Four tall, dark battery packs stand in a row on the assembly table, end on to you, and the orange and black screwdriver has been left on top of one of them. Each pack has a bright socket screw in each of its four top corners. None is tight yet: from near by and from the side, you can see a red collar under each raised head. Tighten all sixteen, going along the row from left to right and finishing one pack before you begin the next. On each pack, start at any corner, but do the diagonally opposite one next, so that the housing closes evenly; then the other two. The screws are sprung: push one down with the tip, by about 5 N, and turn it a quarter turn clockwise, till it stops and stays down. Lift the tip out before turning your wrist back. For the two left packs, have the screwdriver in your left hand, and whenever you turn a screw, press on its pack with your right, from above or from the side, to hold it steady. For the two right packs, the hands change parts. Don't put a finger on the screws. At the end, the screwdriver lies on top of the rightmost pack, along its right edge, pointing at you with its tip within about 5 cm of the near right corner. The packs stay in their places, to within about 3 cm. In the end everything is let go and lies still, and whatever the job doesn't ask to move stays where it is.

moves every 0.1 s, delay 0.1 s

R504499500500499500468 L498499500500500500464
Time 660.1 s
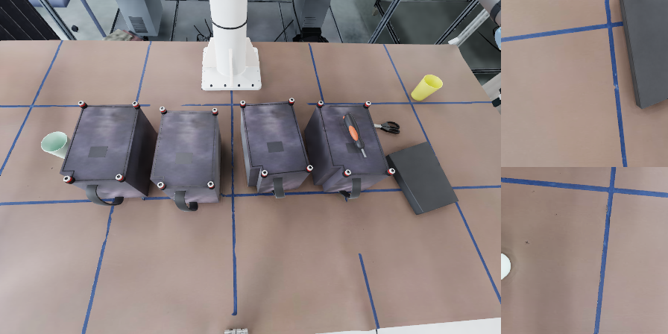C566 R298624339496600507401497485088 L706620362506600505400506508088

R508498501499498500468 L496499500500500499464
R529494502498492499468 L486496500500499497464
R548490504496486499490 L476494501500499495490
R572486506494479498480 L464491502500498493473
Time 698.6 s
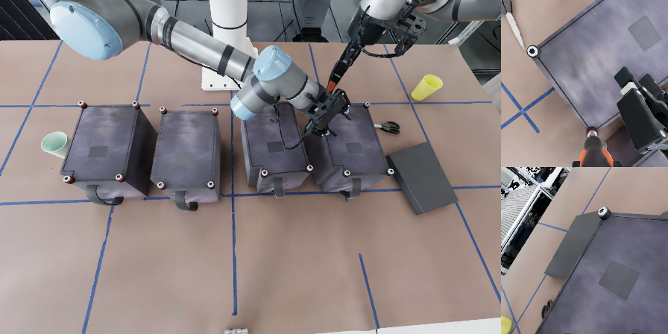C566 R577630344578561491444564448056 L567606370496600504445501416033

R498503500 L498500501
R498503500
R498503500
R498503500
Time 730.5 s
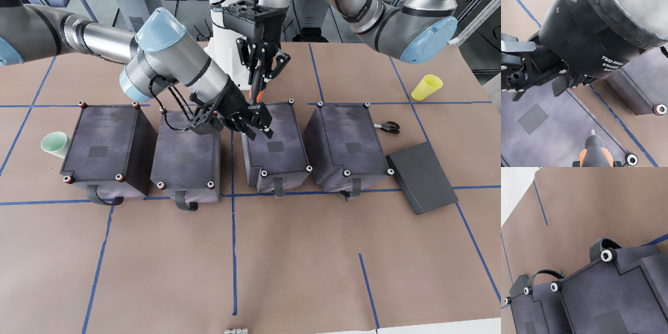C566 R515616326559580489426559532056 L513603351489595470414506550033

R504447518549495524500 L537502456478462537490
R513466526551499519500 L528501468484472530490
R522483533550503514500 L520500478489481522490
R525500532537504509500 L512499487494489514490
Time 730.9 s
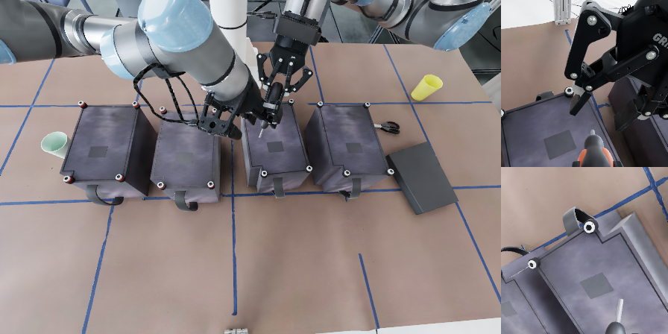C566 R516607331541588525415527546056 L522604342476582448404486523033

R524513528525503505500 L507499493497494508490
R518513519514502502500 L503499497498497504490
R513512514507501501500 L501499498
R509506508503500500500
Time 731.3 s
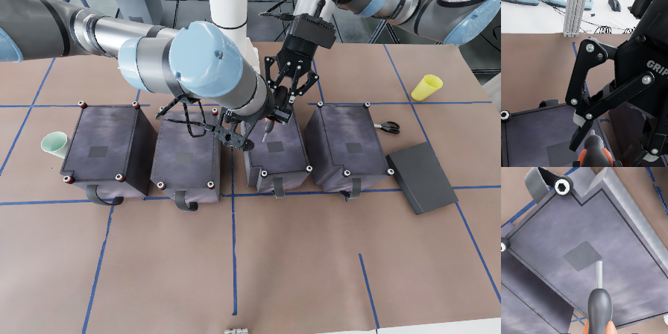C566 R521610337538583541416513553056 L523604340473579445404481519033

R506502504
R504500502
R503498501
R503498501
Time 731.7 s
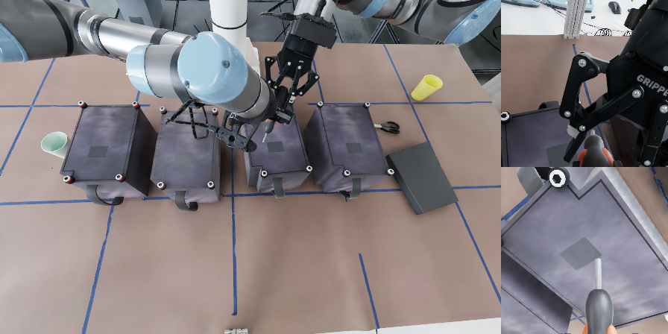C566 R522611338538582542416512553056 L523604340473578444404480518033

R502497501
R502498501
hold
hold
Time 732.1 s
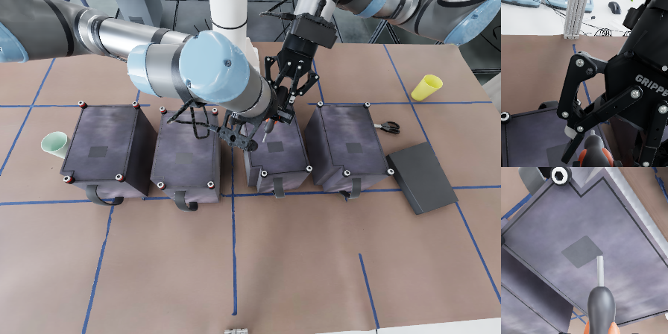C566 R522611338538582542416512553056 L523604340473578444404480518033

hold
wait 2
R499501500499500500460
R499503500497500500460
R499503500497500500460
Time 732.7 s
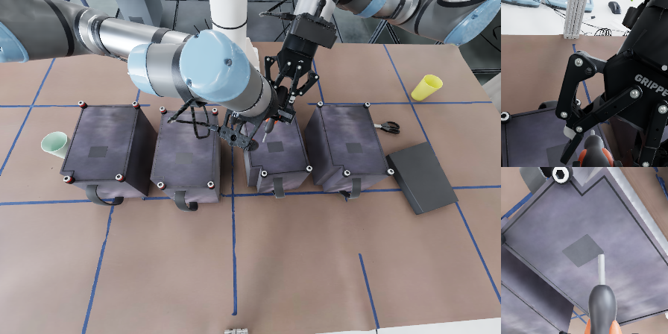C566 R522610338539582542416513552056 L523604340473579444404480518033

R498503500
R498503500499500501466
R499502500499500501479
R499502500500500501479
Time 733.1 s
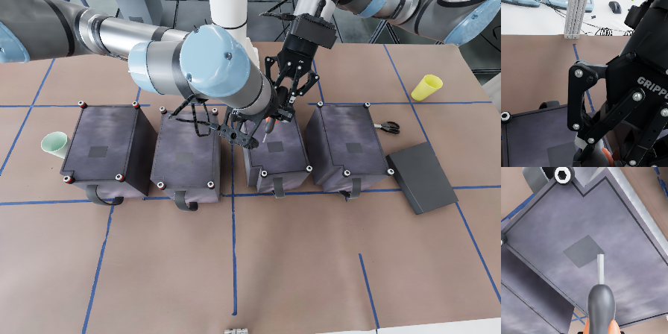C566 R522611338539583540416514552030 L523604340473579444404480518033

R499502500500500500479
hold
hold
L500499500500500501523
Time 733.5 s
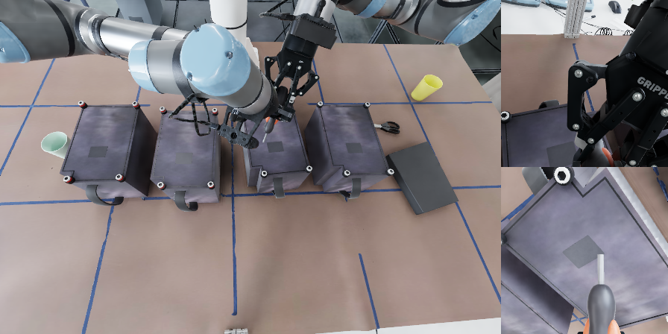C566 R522611338538583540416514552030 L523604340473579444404480518033

L500498500500500501523
L502494504500500501523
L504489507500500500523
R496500500499498500490 L512467523500500500522
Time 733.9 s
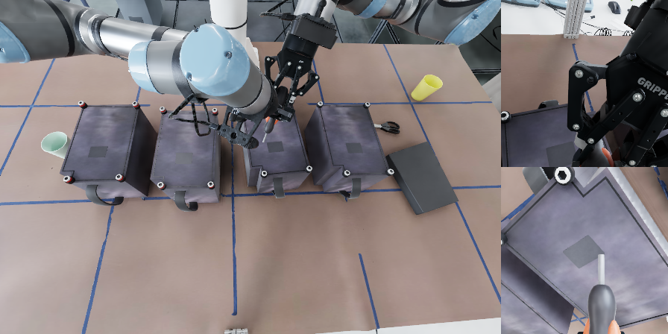C566 R522611338538583540416514552030 L523603340472578444404479519048

R493498501498497499490 L521450537501500499507
R477493506491487495490 L512445541503495511500
R461487510485479492490 L501446540505490522500
R441481516478467488490 L482465528510485537500
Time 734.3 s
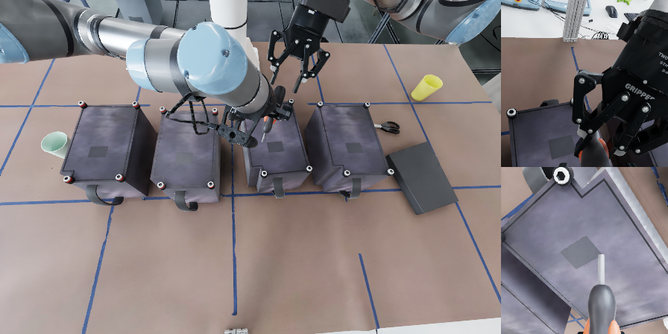C566 R519611339538584539413518546030 L526592348470577444405475517055

R425476520472458485490 L466481516514482548500
R414473523469451484490 L453497505519481556500
R408471525467447484490 L445508498523482560500
R411472524468448486490 L438515492528485561500
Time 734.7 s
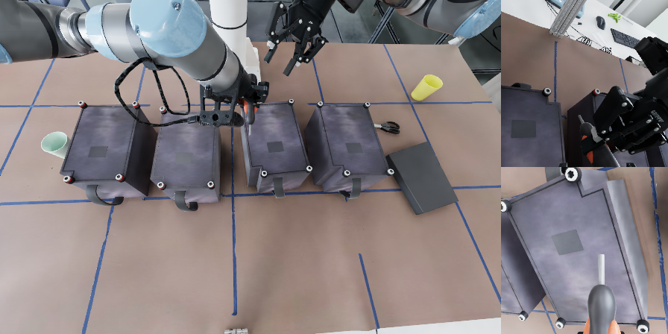C566 R501605344536588532407536507030 L516587352448566446422437498055

R416473523470450488490 L433519488531487562500
R435479518477461491490 L424525482531491556500
R452484513483471494490 L416529476530495551500
R470490508490482496490 L423528474522497536500
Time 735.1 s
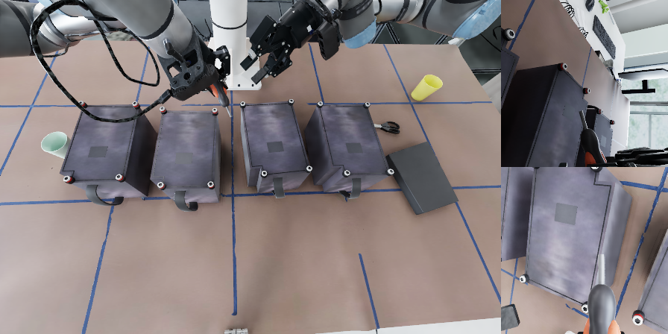C566 R483600349534591525417541463030 L499592348424545453464411473055

R483494504494490498490 L433526474515499523500
R491496501497495499490 L453520480508500512500
R496497500 L469514486504500506500
R498498499 L482509491502500502500
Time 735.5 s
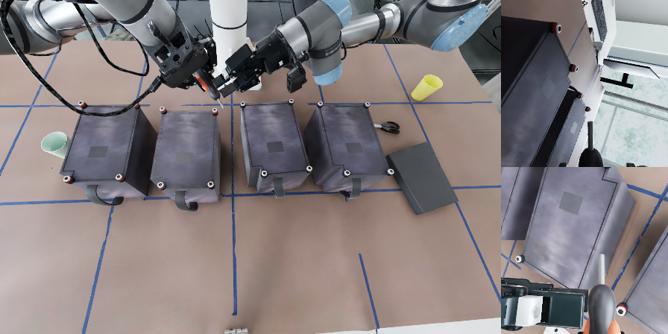C566 R479598350533591523421540454030 L484597343416534457482409462055

L491506495
L495505498
L498504499
L499504499
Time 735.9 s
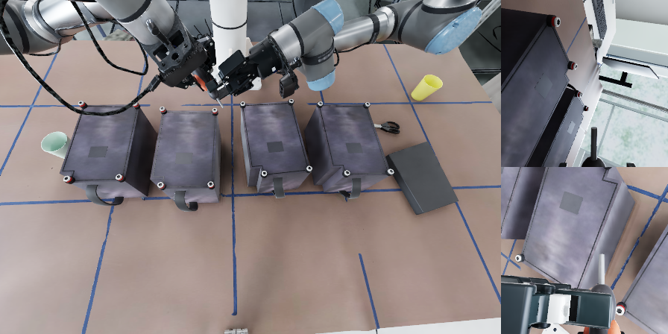C566 R478598350533591523421540454030 L481598342416534458483409462055

L499503500
L500503500
hold
hold
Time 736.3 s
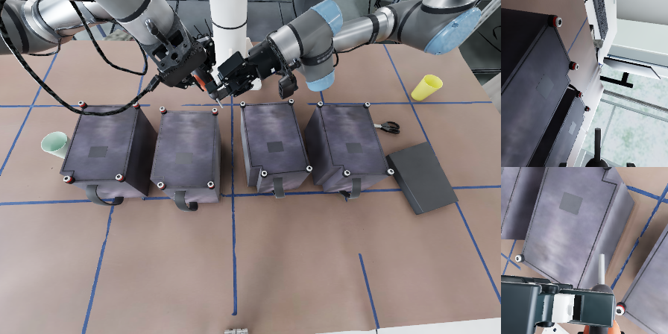C566 R478598350533591523421540454030 L481598341416534458482409462055

hold
hold
hold
L499499500500500501460
L498499499500500501460
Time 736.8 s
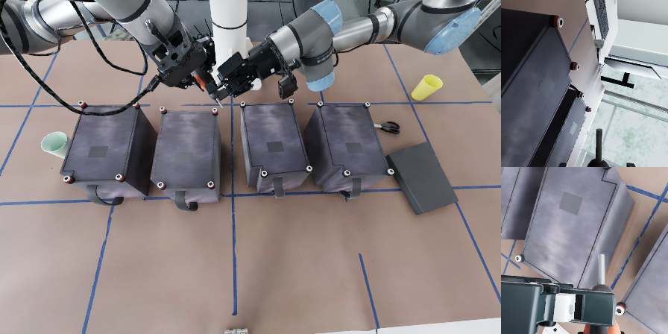C566 R478598350533591523421540454030 L481599341416535458482410461055

L498499499500500501460
L498499499
L498499499500500501463
L499499500500500501478
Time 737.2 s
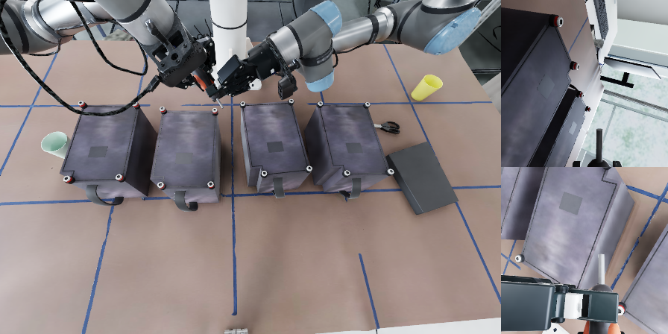C566 R478598350533591523421540454030 L481599341416534458483409461025

L499499500500500501485
L499499500500500501485
L499499500500500500485
hold
